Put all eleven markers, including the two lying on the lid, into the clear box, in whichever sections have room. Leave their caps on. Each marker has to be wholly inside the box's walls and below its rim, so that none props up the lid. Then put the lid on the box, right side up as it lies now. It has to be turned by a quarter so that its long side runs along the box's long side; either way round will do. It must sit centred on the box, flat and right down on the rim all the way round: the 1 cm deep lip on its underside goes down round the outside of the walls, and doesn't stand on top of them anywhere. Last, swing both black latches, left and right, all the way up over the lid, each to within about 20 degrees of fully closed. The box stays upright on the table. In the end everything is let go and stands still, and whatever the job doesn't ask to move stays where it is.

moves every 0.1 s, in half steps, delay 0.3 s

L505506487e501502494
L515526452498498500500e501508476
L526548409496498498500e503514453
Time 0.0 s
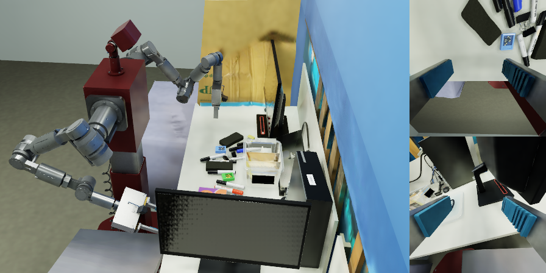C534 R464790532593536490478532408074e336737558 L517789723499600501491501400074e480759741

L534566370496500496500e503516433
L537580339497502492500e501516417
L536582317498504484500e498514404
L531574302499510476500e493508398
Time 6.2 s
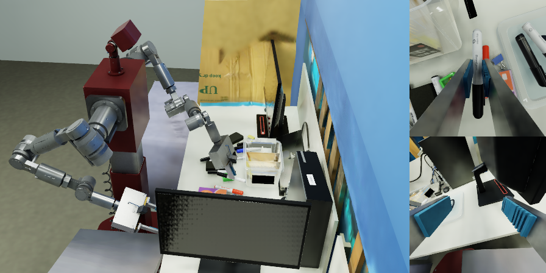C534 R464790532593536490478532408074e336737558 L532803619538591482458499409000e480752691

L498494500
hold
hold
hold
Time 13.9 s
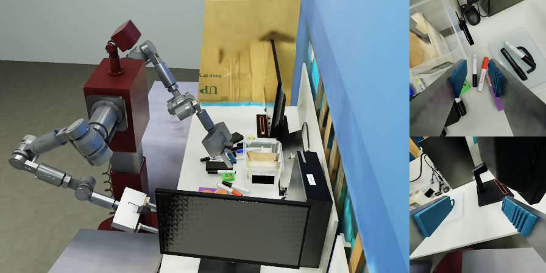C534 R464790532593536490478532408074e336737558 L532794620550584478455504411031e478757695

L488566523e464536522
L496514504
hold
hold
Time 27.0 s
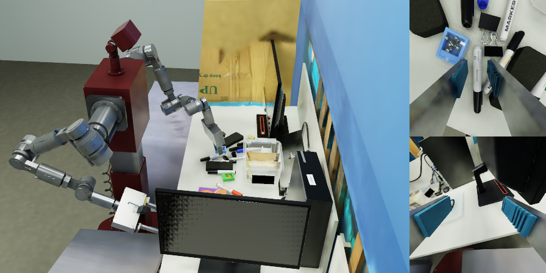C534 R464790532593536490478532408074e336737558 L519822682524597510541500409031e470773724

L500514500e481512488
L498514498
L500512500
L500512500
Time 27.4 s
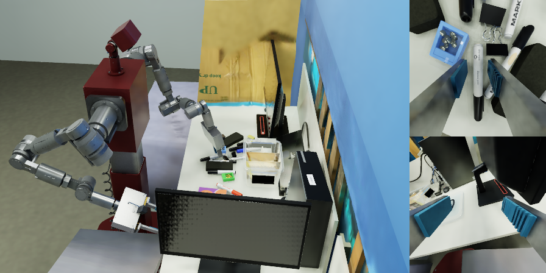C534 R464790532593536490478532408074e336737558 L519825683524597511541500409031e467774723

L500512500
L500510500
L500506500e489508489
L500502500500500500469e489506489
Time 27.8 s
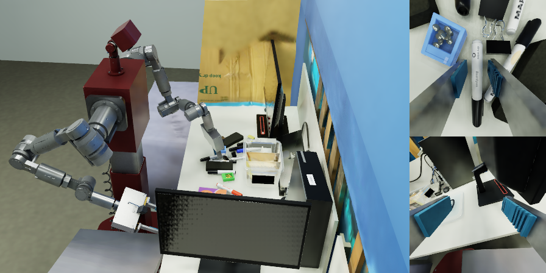C534 R464790532593536490478532408074e336737558 L519828682524597510541500409031e466775723

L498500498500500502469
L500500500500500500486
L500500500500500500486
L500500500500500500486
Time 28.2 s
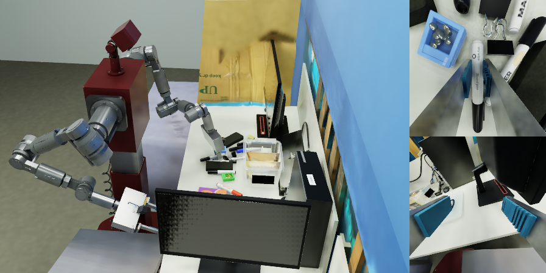C534 R464790532593536490478532408074e336737558 L519828683524597511541500409015e465776722

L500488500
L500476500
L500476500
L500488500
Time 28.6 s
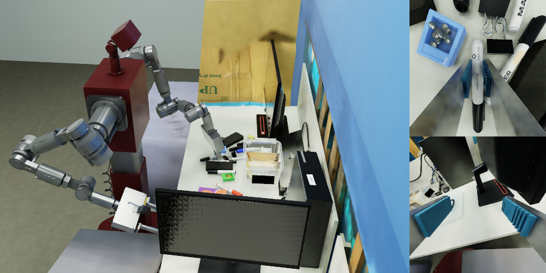C534 R464790532593536490478532408074e336737558 L519827683524597511541500409015e465776722

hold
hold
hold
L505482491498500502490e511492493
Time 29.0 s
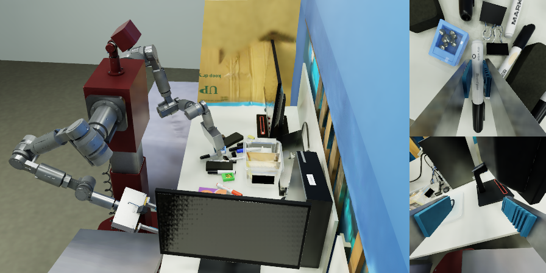C534 R464790532593536490478532408074e336737558 L519825683524596511541500409015e467775721

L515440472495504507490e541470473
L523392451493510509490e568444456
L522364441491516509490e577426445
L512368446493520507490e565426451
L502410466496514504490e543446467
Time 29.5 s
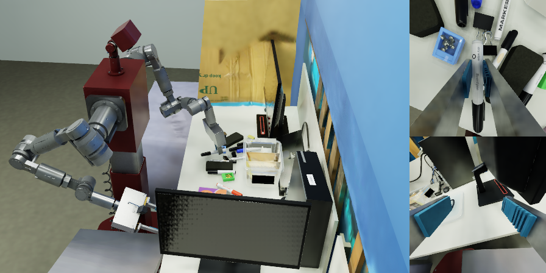C534 R464790532593536490478532408074e336737558 L521813677520598508538499408015e473769716

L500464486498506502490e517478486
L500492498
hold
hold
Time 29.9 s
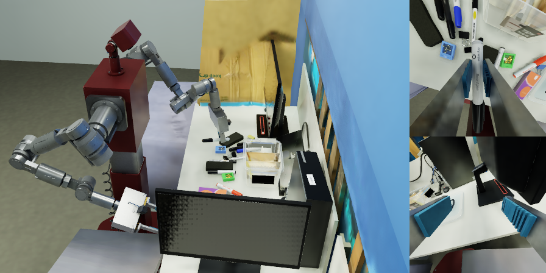C534 R464790532593536490478532408074e336737558 L523794669516599502529497404015e483758709

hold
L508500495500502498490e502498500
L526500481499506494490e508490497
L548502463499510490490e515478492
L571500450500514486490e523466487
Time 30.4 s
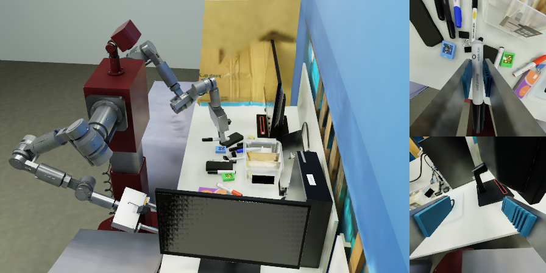C534 R464790532593536490478532408074e336737558 L523794669516599502528497404015e484757708

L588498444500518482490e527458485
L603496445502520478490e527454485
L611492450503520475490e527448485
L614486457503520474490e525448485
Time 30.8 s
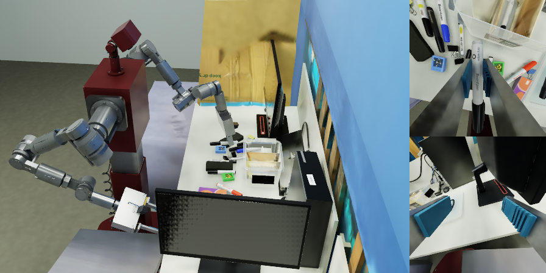C534 R464790532593536490478532408074e336737558 L537794660526597499518495402015e487751706

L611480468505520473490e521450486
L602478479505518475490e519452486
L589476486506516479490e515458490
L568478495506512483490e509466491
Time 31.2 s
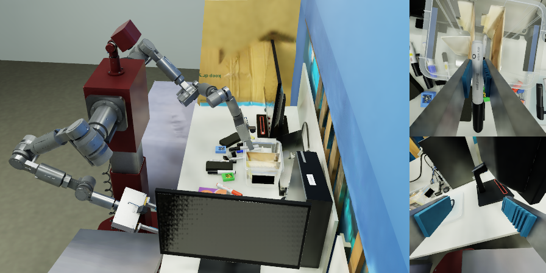C534 R464790532593536490478532408074e336737558 L561792651543590497502496400015e492741703

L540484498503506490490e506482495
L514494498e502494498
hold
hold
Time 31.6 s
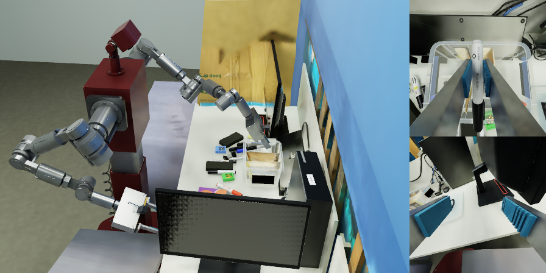C534 R464790532593536490478532408074e336737558 L575788650553585496493500400015e494734702

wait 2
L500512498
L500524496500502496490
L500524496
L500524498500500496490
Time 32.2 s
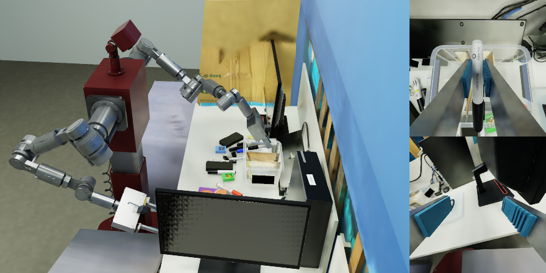C534 R464790532593536490478532408074e336737558 L576788649554584496492500400015e494735702

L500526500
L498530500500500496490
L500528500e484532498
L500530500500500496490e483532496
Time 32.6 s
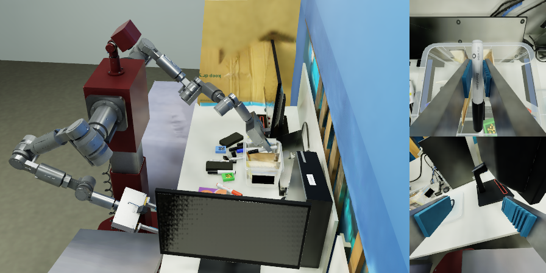C534 R464790532593536490478532408074e336737558 L575794648556583495491500400015e493739702

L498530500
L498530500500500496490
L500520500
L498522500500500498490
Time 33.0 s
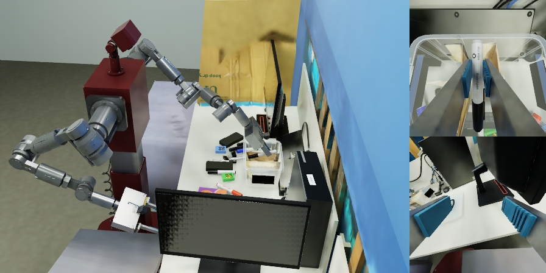C534 R464790532593536490478532408074e336737558 L575800648558581495492499400015e490744702

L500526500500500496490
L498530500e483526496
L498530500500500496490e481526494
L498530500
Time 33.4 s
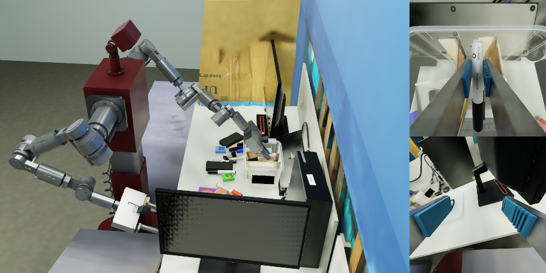C534 R464790532593536490478532408074e336737558 L575805648561579494492499400015e489747702

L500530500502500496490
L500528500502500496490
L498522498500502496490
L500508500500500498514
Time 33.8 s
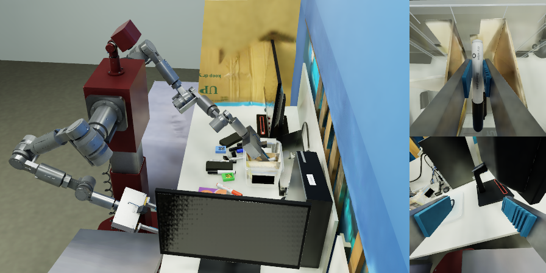C534 R464790532593536490478532408074e336737558 L576811649563578495492500400015e486751702

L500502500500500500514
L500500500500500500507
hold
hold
